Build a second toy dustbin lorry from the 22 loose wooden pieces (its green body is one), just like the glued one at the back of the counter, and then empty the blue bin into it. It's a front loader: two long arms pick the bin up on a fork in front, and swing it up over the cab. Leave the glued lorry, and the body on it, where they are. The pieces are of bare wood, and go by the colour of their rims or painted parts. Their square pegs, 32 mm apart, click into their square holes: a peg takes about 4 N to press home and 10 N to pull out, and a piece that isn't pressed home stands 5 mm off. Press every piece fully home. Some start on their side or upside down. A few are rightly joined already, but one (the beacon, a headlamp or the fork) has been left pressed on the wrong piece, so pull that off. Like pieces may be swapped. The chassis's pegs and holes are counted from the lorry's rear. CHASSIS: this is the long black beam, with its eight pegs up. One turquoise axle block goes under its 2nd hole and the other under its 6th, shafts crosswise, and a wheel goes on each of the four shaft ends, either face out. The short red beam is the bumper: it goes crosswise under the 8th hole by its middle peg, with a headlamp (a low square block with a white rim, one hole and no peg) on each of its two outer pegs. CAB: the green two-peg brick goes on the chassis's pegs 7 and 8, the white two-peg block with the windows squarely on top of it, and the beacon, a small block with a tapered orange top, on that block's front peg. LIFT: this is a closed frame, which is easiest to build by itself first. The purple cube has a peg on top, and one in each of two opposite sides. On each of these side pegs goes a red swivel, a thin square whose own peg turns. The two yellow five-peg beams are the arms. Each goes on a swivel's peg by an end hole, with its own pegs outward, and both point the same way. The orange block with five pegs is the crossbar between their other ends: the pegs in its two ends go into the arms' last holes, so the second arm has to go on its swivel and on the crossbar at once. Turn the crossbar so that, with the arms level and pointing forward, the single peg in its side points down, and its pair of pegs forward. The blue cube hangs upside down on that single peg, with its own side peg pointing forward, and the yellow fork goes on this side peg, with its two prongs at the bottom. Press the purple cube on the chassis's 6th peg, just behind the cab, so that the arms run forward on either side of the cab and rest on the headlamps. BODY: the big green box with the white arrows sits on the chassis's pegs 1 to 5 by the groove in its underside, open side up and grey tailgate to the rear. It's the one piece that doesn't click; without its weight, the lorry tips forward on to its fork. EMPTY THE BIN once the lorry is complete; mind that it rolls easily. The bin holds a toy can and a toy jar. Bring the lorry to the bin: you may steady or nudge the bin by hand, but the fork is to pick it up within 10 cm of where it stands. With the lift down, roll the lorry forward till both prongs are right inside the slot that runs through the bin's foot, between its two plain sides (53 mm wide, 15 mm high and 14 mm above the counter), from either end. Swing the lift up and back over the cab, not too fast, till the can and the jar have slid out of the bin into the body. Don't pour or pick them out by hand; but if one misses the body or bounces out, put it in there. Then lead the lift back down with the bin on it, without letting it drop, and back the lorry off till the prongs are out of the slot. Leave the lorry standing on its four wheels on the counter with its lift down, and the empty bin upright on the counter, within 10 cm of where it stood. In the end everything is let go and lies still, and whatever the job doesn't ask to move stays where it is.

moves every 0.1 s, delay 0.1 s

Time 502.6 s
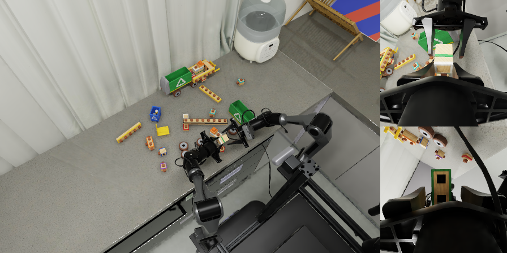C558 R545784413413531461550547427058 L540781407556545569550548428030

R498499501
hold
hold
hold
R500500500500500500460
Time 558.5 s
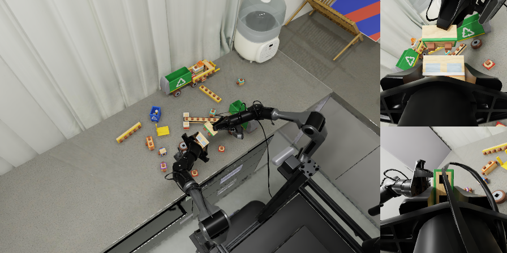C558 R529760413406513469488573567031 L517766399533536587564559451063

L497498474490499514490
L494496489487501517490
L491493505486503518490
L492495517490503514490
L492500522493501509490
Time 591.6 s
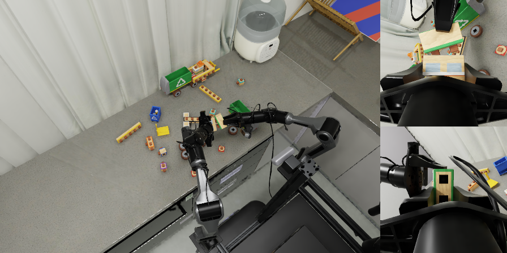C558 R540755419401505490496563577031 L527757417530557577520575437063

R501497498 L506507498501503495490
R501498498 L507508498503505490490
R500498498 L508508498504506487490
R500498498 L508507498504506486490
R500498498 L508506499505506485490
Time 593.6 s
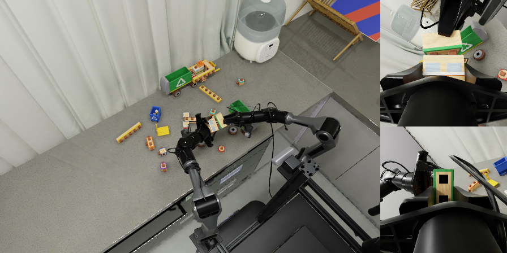C558 R540754420401505490495563578031 L530758417551535579537574444063

L506498498507500499490
L506497499506501500490
R500499501496500500490 L506497498501503498490
R500499501495500500490 L506496497497505497490
R500499500495500500490 L508495497497502492490
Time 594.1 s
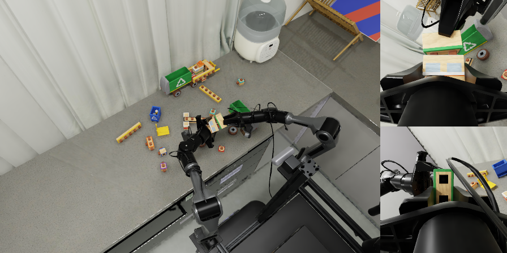C558 R540755419401505490495562578031 L530759417550533580539574445063

L510496497499498488490
L510496497501498490490
L509496498502500492490
L510496498502502495490
L510496498502503496490
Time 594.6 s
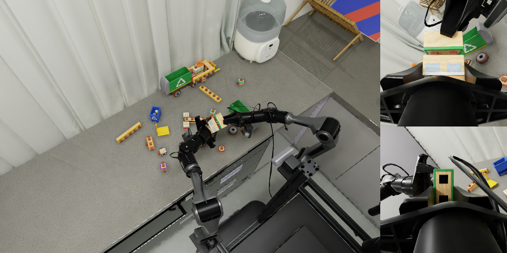C558 R540754420401505490496563577031 L530759417548531582546571447063

L509496498502503497490
L509496497502504497490
L509497497501504498490
L508497497501504499490
L507498498
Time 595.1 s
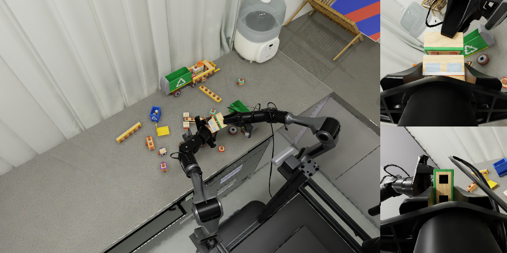C558 R540754420401504490495563577031 L530758418548529583548570447063

L506498498
L506498498
L506498498
L506498498
L506498498
L506498498
L506498498
L506498498
L506498498
R499509495501498497490 L513494495501505497490
R497517491502496494490 L520489492502508496490
R496523489503495493490 L524485490502508492490
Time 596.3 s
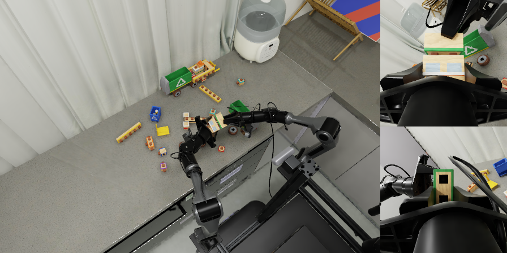C558 R540754420401505490495563577031 L531758417549528582548570447063

R495527488503495491490 L527482488503508488490
R495526488503495492490 L526481489502510487490
R496524490504496493490 L524480490500512488490
R496523491504496493490 L522481491503507494490
R496522491504496494490 L522480490505501498490
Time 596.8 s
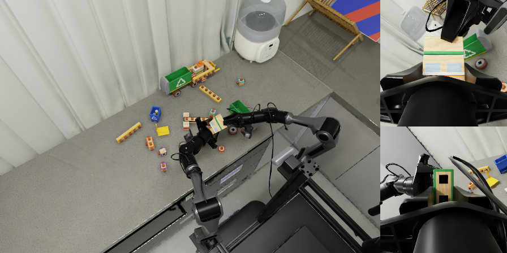C558 R540755419401507489495564577031 L532759417551526582550569447063

R496522491504496494490 L522480490504507500490
R497521491503496494490 L521479491502515502490
R496521492503497494490 L521479493501518499490
R496522492503497493490 L521480491500518496490
R496523490504496493490 L522482489503510499490
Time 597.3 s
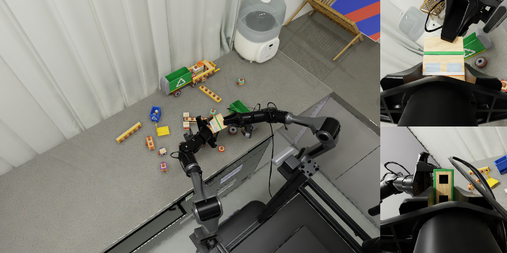C558 R540755419401507489495564577031 L532758418553529580545570445063

R497523489504496494490 L522483488505504502490
R497522489505496494490 L522482488504504498490
R496522490504496494490 L522482489503506492490
R497514496501498496490 L515488494501505493490
R498507500500500498490 L509492496500503496490
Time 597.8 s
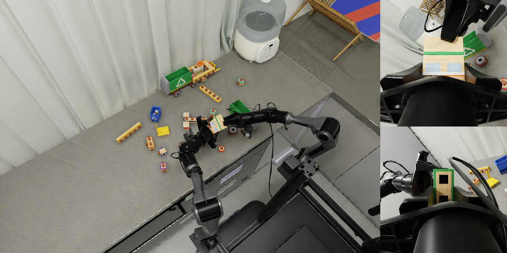C558 R540755418401507488495562578031 L532759417551529581545571447063

R499504501500501499490 L507492497500502497490
R499501503500501501490 L503495499499501497490
R500498504499502501490 L500497500498500498490
R500496505499502502490 L498498500497499498490
R501494506499503503490 L496500501496499498490
R501492507498503503490 L494502502496498498490
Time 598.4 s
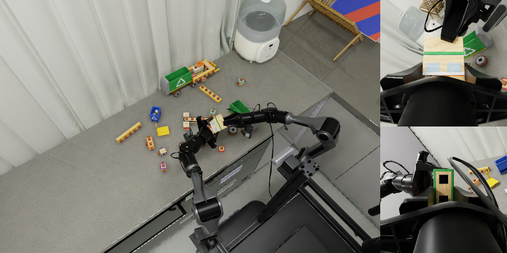C558 R540755418401506488494562578031 L532758417551529581545572447063

R502491508498503503490 L492504502495498499490
R502490509499503503490 L490506503494497499490
R502490508499503503490 L491506503500497499490
R502491508500503503490 L491506503505496500490
R502491508499503503490 L491507502502496500490
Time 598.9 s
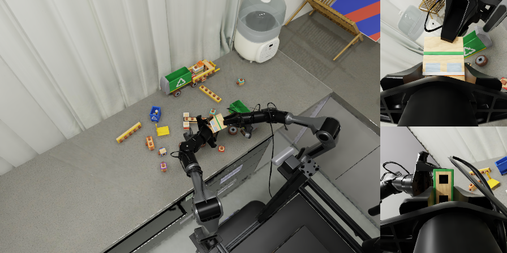C558 R540755419401505489494561579031 L532758417550527582545573448063

R502491508497503503490 L491506501497496500490
R502490507496503502490 L491506501495496500490
R502490507496503503490 L491505502496496500490
R502491507497503503490 L491505502497497500490
R502491507498502502490 L491505502497497500490
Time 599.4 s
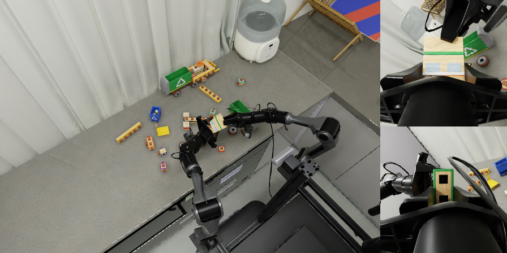C558 R540754419401504489494562578031 L532758417550528582546572448063

R502493506498502502490 L491506501497497501490
R501493504 L491506501497498501490
R501494503 L493506501
R501494503 L494506501
R501495503 L494506501
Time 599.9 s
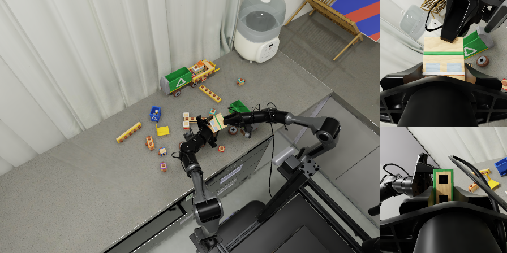C558 R540754419401504489494563577031 L532757417549529582546571447063

R501495503 L494506501
R501495503 L494505501
R501496503 L495505501
R501496503 L494506501
R501497502 L494506501
R501497502 L494506501
R500498502 L494507501
R500498502 L494507501
R500498502 L494507501
R500498502 L494507501
R500499502 L494508501
R500499502 L494508501
R500499502 L494508501
L494508501
L494508501
R500499501500501500521 L494508501
R500500501500501500521 L494508501
R500501501501501500517 L494508500
R496518492507497495500 L503505498
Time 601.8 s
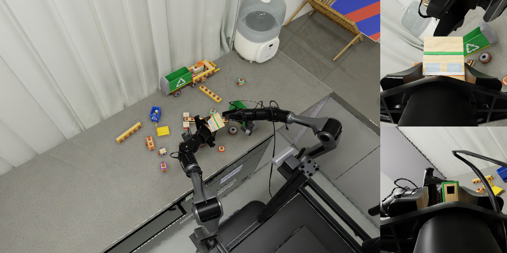C558 R542744422401493493490568572051 L526762419543533584547571448063

R494533492508498490500 L512493495502504498490
R494533494507498490500 L513487495503504497490
R495528498504499492500 L512488495502504497490
R496521500501500494500 L509489496502503498490
R498512502500501497500 L506492498
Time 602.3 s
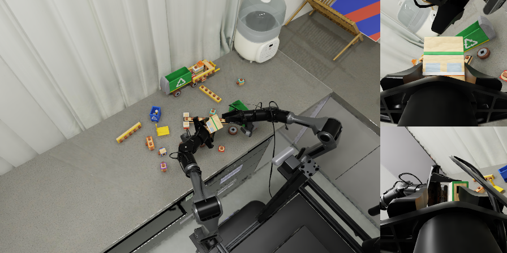C558 R541750419401500490492564576051 L529761418546532583546571447063

R500504501 L502494500
R500500501 L500496501
L499497501
L499498501
hold
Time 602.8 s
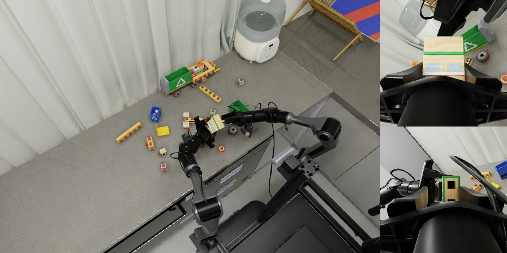C558 R541752420400502490494564577051 L529760418547531583546571447063

hold
hold
R512499501 L499488500
R524500503 L499476499
R534499503499501500500 L495473496501498507490
R538496500498502500500 L489477492503496515490
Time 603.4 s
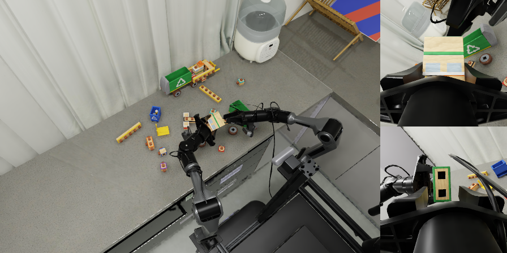C558 R546753422400503493496565576051 L529753418547530583547572448063

R534497501492506500500 L479487486502493521490
R529499504487511499500 L470495483501490522490
R526502508484514499500 L462502480499487522490
R524504514482517500500 L456507480498485522490
R517504513487513500500 L464509488499487516490
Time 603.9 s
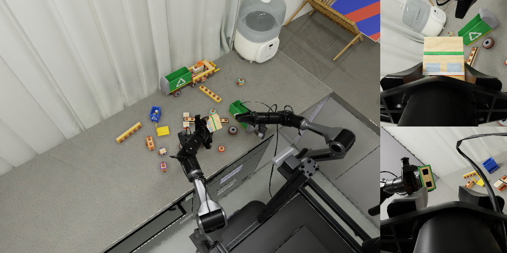C558 R559752423400503507507576564051 L521748407531541586528583451063

R516505514487512500500 L461512489498486515490
R518506514486513500500 L456514487498484516490
R515506513487511501500 L459512490499485515490
R516507514487512501500 L456513488499484516490
R518507514486512501500 L452514487498484517490
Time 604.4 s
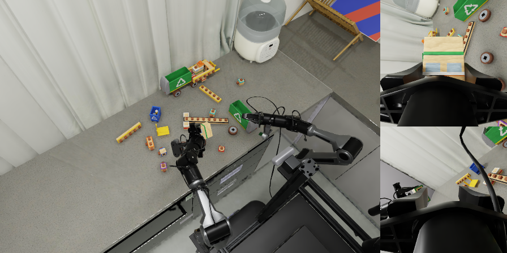C558 R565753427402504521514585551051 L513751400515548587521584450063

R516507513487511501500 L455513489498485515490
R516507513486511502500 L453513488498484516490
R517508514486511502500 L450513485497484517490
R515508512487510502500 L452512487498485517490
R516508513487510502500 L451512486497485517490
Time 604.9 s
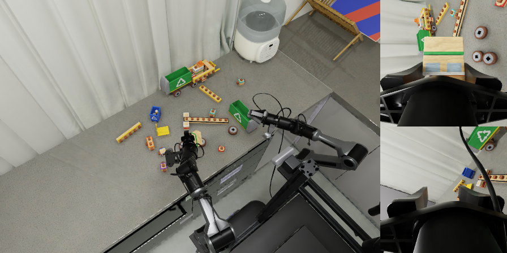C558 R572755431407505535518593532051 L502756391496554584516583447063

R517508513486511503500 L448513485497484518490
R515508512487510503500 L450512486497485518490
R515509512487510503500 L449512485496485518490
R515509512487509503500 L448512483495485519490
R513509510488508503500 L449511484496486518490
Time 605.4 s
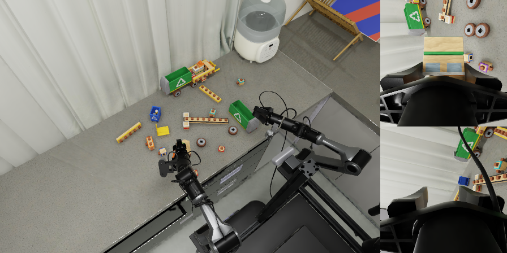C558 R580757436413508549515598512051 L490762382476560577513580441063

R513508510487508503500 L448511484495487519490
R515508511487509503500 L447511482494488520490
R514508511488508503500 L449510483493489519490
R514509511488509504500 L449510482492489519490
R513509511488509504500 L449510482492489519490
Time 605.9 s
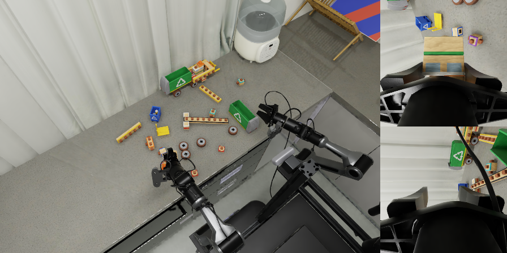C558 R586758440419511558509599493051 L477768372459564565513575435063

R512508510489508503500 L451509483492490519490
R507506507493505501500 L460505490494494517490
R504505505495503501500 L464503493494496515490
R503503504496502501500 L465503494494497515490
R504503504496502501500 L465504494493497514490
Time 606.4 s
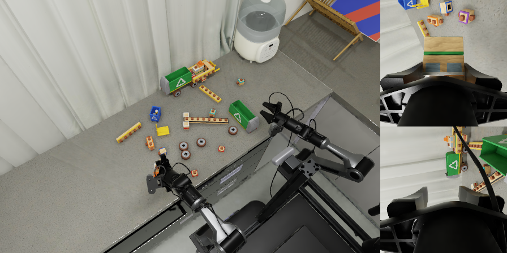C558 R591760443425515564502598479051 L468771365448565555514570430063

R504503504497502500500 L467505496493497514490
R502502504498502499500 L470504498494498513490
R501502503499501499500 L472503499495499513490
R501501503500501499500 L472502500495500513490
R501500503500501499500 L473501500495500513490
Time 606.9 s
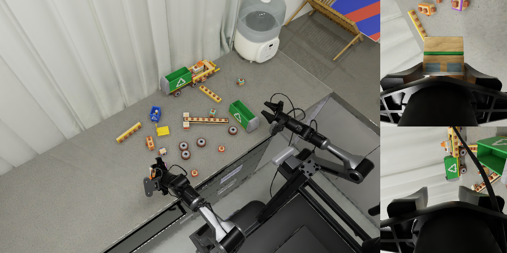C558 R593761444427517566498596474051 L464773361443566549515567427063

R501501503499501499500 L473501500495500513490
R500501503 L475501500495501512490
R499500503 L477500502496502512490
R498499502 L479499504496502512490
R497499501502499498500 L480499505496503512490
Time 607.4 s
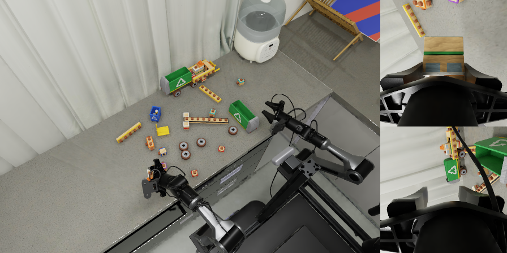C558 R594762445429518568496595470051 L462774360441567546516565426063

R497499501503499498500 L481498506497503511490
R497499501503499497500 L482498506497503511490
R497498500503499498500 L482498506497503511490
R497498500 L484496505497503510490
R497497500 L487494504499503509490
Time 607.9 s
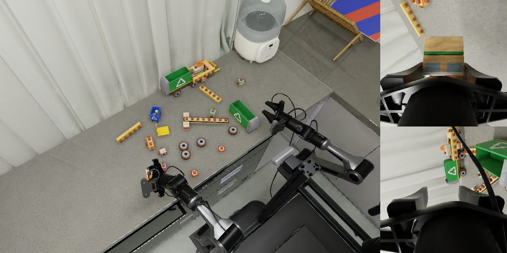C558 R594762445429517568498596473051 L459775360439565545512564424063

R498497499 L491493503500502507490
R498499499 L495495502500501505490
L497497500
hold
hold
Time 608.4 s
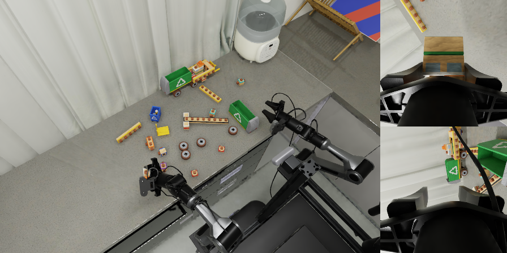C558 R594761445428516568497597474051 L457774361436562546508564424063

hold
R505502504495503502500 L490506492496497501490
R511504508491507504500 L478511483492494503490
R514506510489509505500 L471515477489493505490
R515506510488509506500 L469516473487493505490
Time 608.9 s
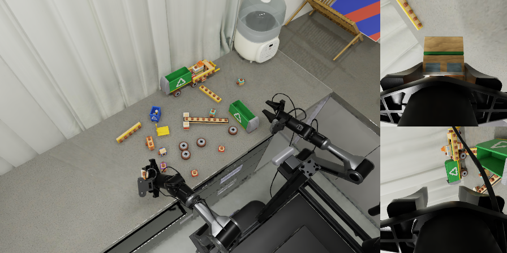C558 R595762447431519570493594468051 L452777357433563538510559420063

R516505510489510506500 L468516472487493505490
R515503509489510506500 L469516472486493505490
R515503509489510506500 L468517472486493504490
R515503509490510506500 L468517471485494504490
R515504508490510506500 L468516470485494504490
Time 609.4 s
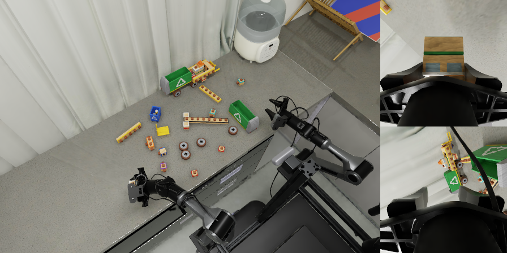C558 R600763450438525575481587455051 L438785347427565521514544411063

R511503506493507504500 L479509477489496503490
R511503506493507505500 L479509476489496503490
R513503507492509505500 L476510473487496503490
R515504509490510506500 L471513469485495503490
R511503507492508504500 L479507475489496502490
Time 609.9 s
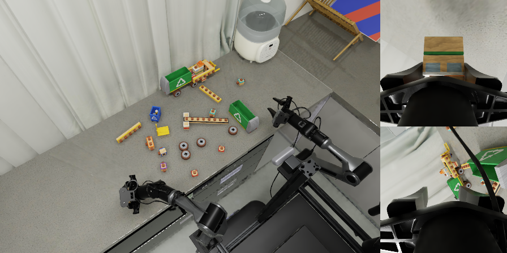C558 R605764453445530578470580448051 L428793338425565508516529406063

R510505507492508504500 L478505475488497503490
R511505508491509505500 L475505472486497503490
R514506509490510505500 L470508467484497503490
R511505507493508503500 L479502473488497503490
R513506508491509504500 L480504473486499504490
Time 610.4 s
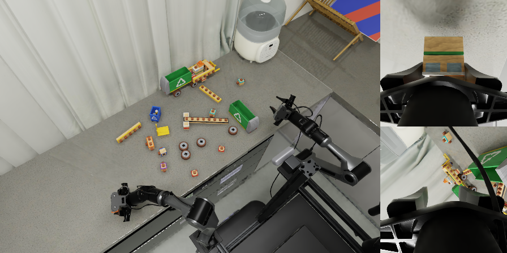C558 R609765456451535580458571443051 L418801331425566499515514402063

R516506510488512506500 L478507471482502504490
R513505508491510505500 L483503474485500504490
R514506508490511506500 L491495479490498503490
R516507510488513507500 L497487483494496504490
R519507512486516508500 L498484483495495504490
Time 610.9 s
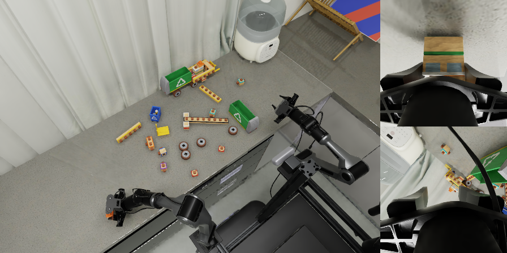C558 R613767459459543581443557441051 L413807329424565498506504400063

R519508512485517509500 L499484481495494504490
R519508511485517509500 L499485481495493503490
R520508510485517509500 L500486482496493503490
R519508509485517509500 L500488484496494502490
R519507509485517509500 L500492489498495502490
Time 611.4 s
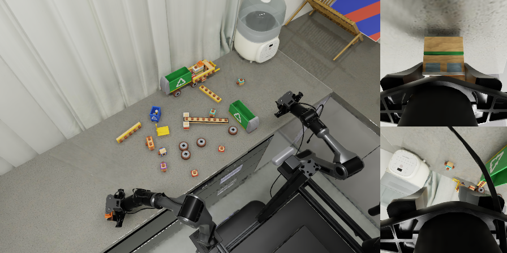C558 R620769464471555578423535447051 L413804326423563494509501400063

R518507508486517509500 L500496493498497501490
R516507506488515508500 L500499497
R513507504490512506500
R512504503491511505500
R511504502491511506500
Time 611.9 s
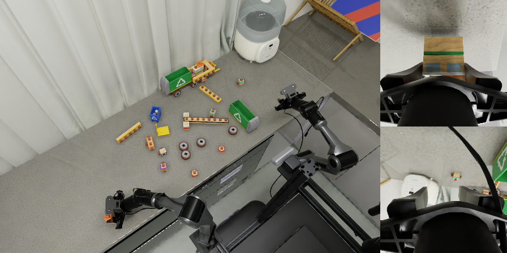C558 R624772467478566572411517458051 L413803324422562490512499401063

R512504502491511506500
R512505501489513508500
R511505501487514509500
R509504499490511506500
R507503497495506503500
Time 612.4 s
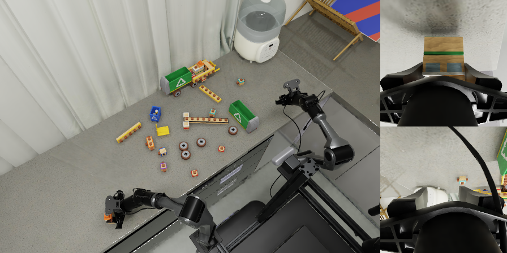C558 R626772470482573566404500473051 L413803324422562490512499401063

R505502496498502500500
R505501496
R505501496
R505501496
R504501496
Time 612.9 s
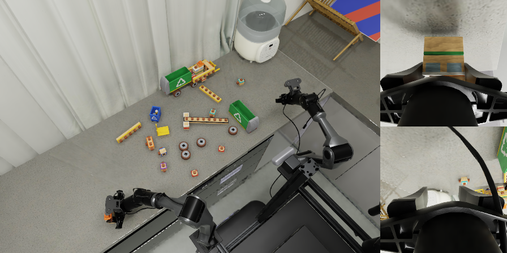C558 R627773469482574565403498475051 L413803324422562490512499401063

R503500497
R503500498
R502499498
R502500498
hold
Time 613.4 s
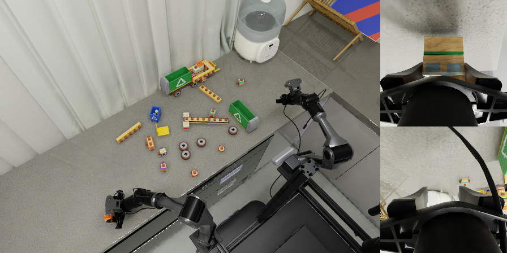C558 R628773469482574565403499475051 L413803324422562490512499401063

hold
hold
hold
hold
hold
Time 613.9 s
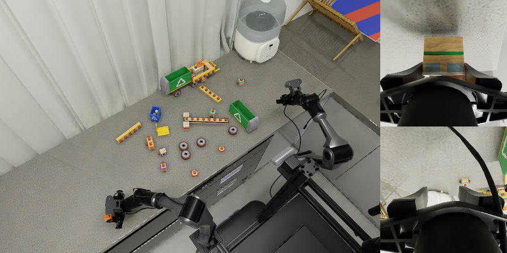C558 R628773469483574565403499475051 L413803324422562490512499401063

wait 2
L500504500
L500508500
L501511500
L502512500500501500490
L503514500
L503515501500501500490
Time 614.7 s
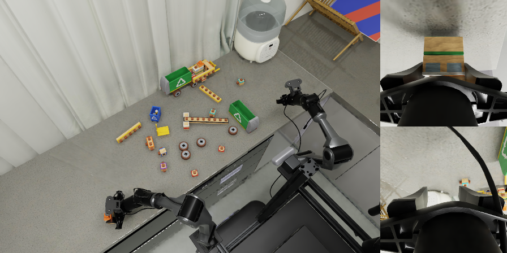C558 R628773469483574565403499475051 L412805324421561490512499401063

L503515500
L504512500
L504508500
L504506499
L504505498
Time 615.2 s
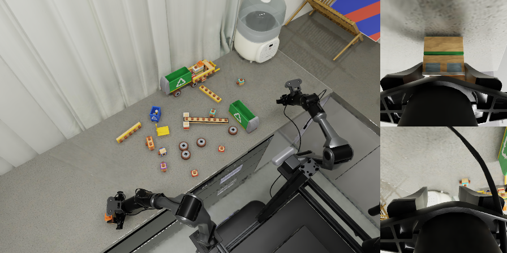C558 R628773469483574565403499475051 L412807325420560491512500401063

L504505498
L504505498
L503504498
L502503499
L501502499
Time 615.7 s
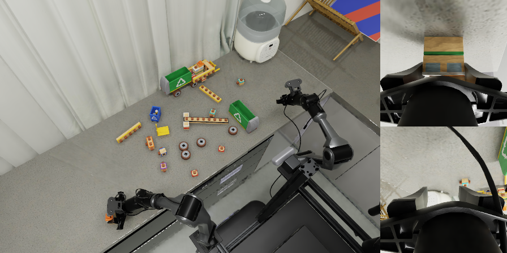C558 R628773469483574565403499475051 L413808324421560491511500401063

L501502499
L501502499
L501502499
L501502499
L501502499
L501501499
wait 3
L501501499500500500521
L501501499500500500521
L500501500500500500517
L497497501
L496496501
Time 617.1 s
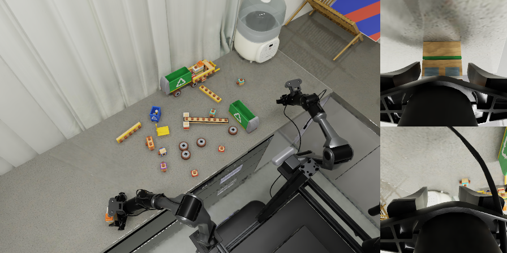C558 R628773469483574565403499475051 L414809324422562490511499401083

L497496501
L497496501
L497496501
L498497501
L499498500
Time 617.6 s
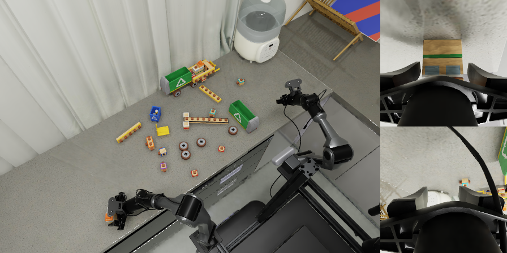C558 R628773469483574565403499475051 L413808324421561491511499401083

hold
hold
R486498506500497500500
R472496512499493499500
R462494516499491500500
R458498519499492500500
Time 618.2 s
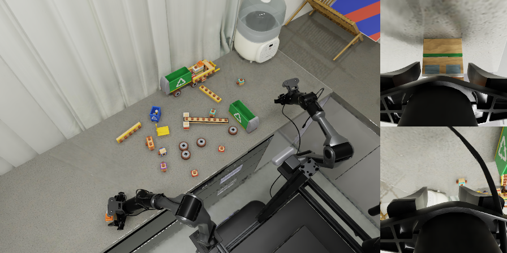C558 R621772471479575563405500469051 L413808324421561491511499401083

R458503518499493500500
R458505519499494500500
R469502515500496500500
R468502515501496500500
R466503516501495500500
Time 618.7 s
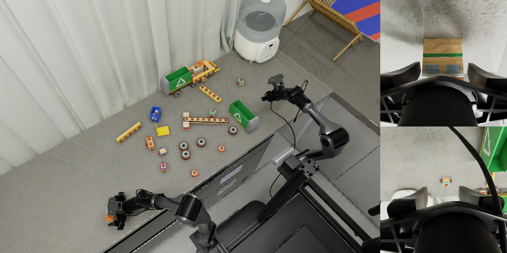C558 R607775477475577559408500461051 L413808324421561491511499401083

R461504519501495501500
R469501514501496501500
R469501514501496501500
R466501515501495501500
R461502517501495501500
